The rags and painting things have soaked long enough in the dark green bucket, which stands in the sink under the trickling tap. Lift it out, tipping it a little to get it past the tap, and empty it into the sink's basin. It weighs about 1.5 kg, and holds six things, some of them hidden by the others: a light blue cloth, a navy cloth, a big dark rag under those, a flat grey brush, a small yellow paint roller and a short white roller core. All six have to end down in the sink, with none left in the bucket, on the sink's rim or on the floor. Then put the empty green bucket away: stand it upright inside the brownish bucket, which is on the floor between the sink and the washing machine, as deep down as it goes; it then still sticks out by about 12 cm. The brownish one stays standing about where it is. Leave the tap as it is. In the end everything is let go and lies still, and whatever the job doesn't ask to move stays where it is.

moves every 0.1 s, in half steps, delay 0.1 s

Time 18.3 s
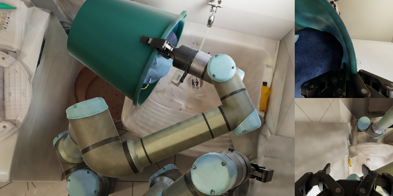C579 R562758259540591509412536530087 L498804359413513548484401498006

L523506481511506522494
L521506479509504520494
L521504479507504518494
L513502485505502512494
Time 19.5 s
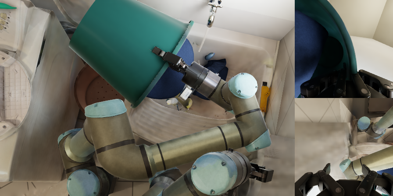C579 R562758259540591509412536530087 L507807352417489554503401484006

L508502490502500510494
L508502492502502510494
L506502492502500508494
L506502492502502508494
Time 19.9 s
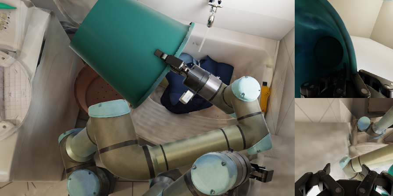C579 R562758259540591509412536530087 L508807350417484554506402481006

L504502492500500508494
L504500494500500508494
L504500494
L504500494502500506494
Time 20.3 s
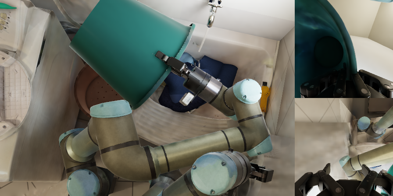C579 R562758259540591509412536530087 L509808349418482554508402480006

L504500494
L504500496500502506494
L504500496500500506494
L504500496500500506494
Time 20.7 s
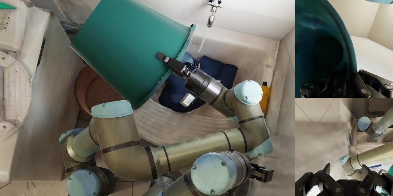C579 R562758259540591509412536530087 L510808348418480555509403479006

L502500494502500506494
L504500496500500506494
L504500494500500506494
L504500496500500506494
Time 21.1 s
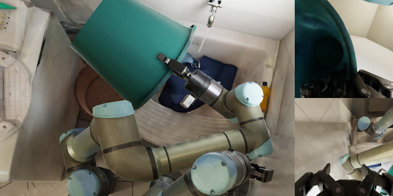C579 R562758259540591509412536530087 L510808347419479554511403478006

L502500494500502506494
L502500496500500506494
L502498496
L500496498
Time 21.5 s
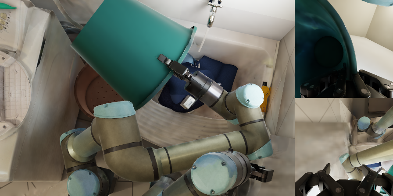C579 R562758259540591509412536530087 L511809347419477555512403477006

hold
hold
hold
hold
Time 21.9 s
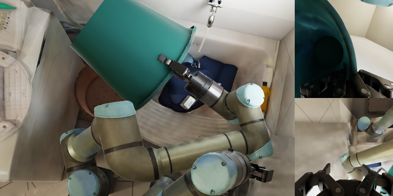C579 R562758259540591509412536530087 L511808346419477554513403477006

hold
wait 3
L482498503502496496494
L434488507501480482494
L366478510502458462494
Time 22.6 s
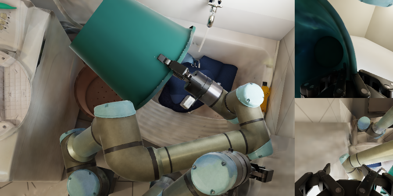C579 R562758259540591509412536530087 L509808347418477553512403477006

L310470503501438440494
L279472488504426422494
L274474471506422406494
L288472456511422395494
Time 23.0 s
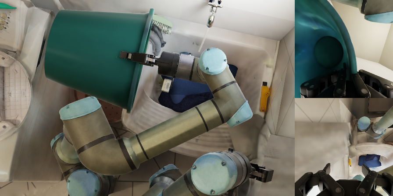C579 R562758259540591509412536530087 L475804346402513516484405475006

L317464449519430391495
L351450449527442395495
L382434454534456404495
L410426460538470420495
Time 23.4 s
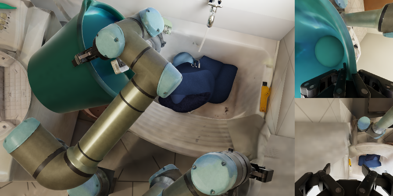C579 R562758259540591509412536530087 L443797337432572484443435449006

L434430467535480440495
L461450480524488465495
L484474491511496483495
L496492500504500496495
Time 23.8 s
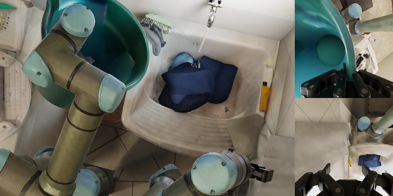C579 R562758259540591509412536530087 L432787332462592492434467433006

hold
hold
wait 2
L502502502504498500495
L506510502506492498495
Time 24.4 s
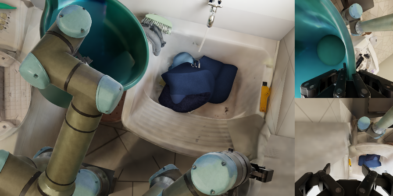C579 R562758259540591509412536530087 L431786332463593493433469432006

L514524501510486498495
L520540501512480495495
L526556501516474495495
L528568501520466493495
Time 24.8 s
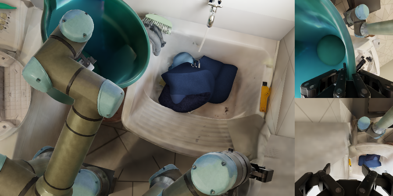C579 R562758259540591509412536530087 L434791332465594496440474425006

L532580498522462491495
L534592494523458489495
L536606492523456487495
L535614488523452485495
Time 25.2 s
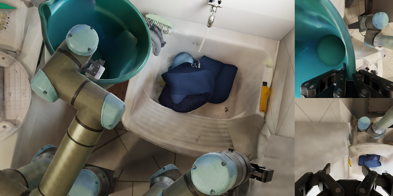C579 R562758259540591509412536530087 L440807332471596501459488409006

L533620484523452485495
L531626481521450483495
L529630479521452483495
L525630477519452481495
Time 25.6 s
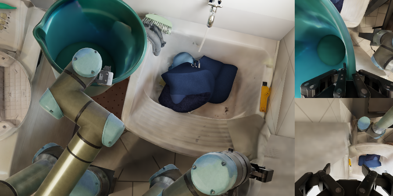C579 R562758259540591509412536530087 L446829329479598507489505401006

L521624475517456483495
L517618475513458483495
L515608475511462485495
L511596477509468486495
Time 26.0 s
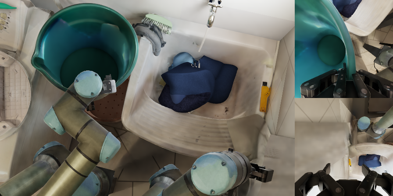C579 R562758259540591509412536530087 L449852324487598512518514403006

L507578482507474488495
L505558486506480490495
L504534492504488494495
L502514496
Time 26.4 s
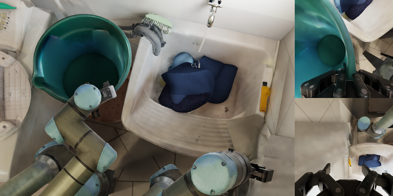C579 R562758259540591509412536530087 L451866321492599515534517407006

hold
hold
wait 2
L502510502
L502522502
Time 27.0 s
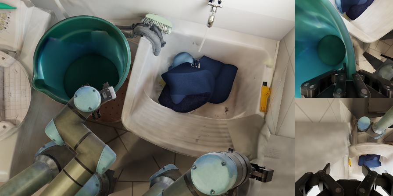C579 R562758259540591509412536530087 L451867321493599515535517408006

L500532502
L500534502
L500534502
L500534502498498500495
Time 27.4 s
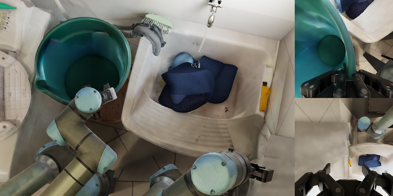C579 R562758259540591509412536530087 L451873321493599515535517408006

L500532504
L500532504
L502532504
L502532502
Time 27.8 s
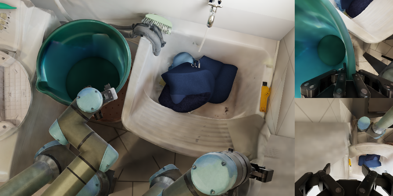C579 R562758259540591509412536530087 L451879322493599515536516408006

L502532502
L502532502500498500495
L502534504
L502534504
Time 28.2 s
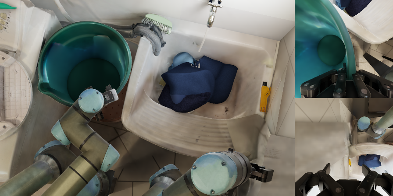C579 R562758259540591509412536530087 L452884322493599515536516408006

L502534502
L500532502500498500495
L500532502
L500532504
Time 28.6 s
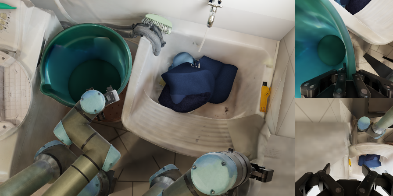C579 R562758259540591509412536530087 L452890323493599515537516409006

L502534502500498500495
L502532504
L502532502
L502532504500498500495
